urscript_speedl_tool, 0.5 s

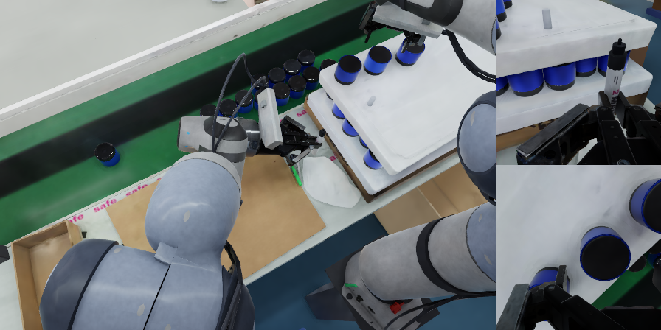R 342 689 622, 0 100 0, -94 0 35, 88. L 171 792 403, 93 35 11, 12 0 -99, 13. Camera 970, 0 92 40, 100 0 0

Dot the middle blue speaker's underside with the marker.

speedl(in_tool([0.000, -0.002, 0.065, 0.00, 0.00, 0.00]), a=5) # right
rq_move(1) # right
speedl(in_tool([0.000, 0.000, 0.000, 0.00, 0.00, 0.00]), a=5) # left
rq_move(254) # left
